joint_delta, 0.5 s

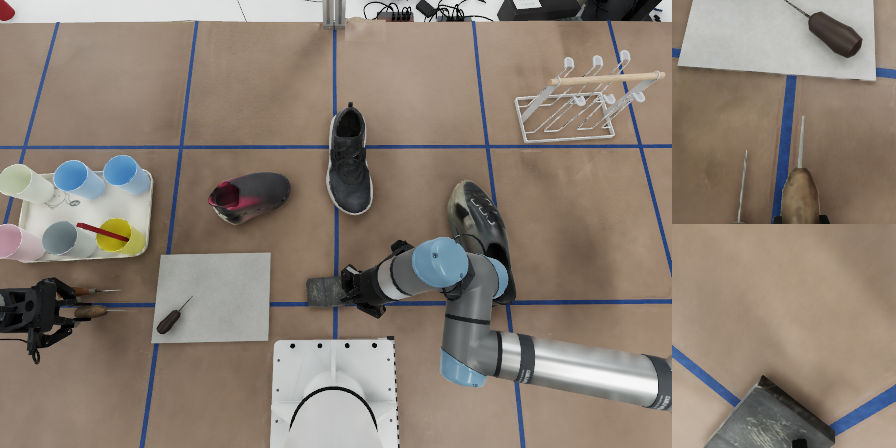R joints 13 -67 99 -51 108 -224, 214 -29 26, -11 46 -88, -77 -60 -22, 0. L joints -18 -58 -106 -168 -103 4, 189 543 43, 3 -27 -96, -100 -9 0, 28. Camera 150 0 859, 27 -1 -96, -1 -100 1

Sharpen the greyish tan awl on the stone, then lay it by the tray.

R499500498499499500499 L503496510495503498472
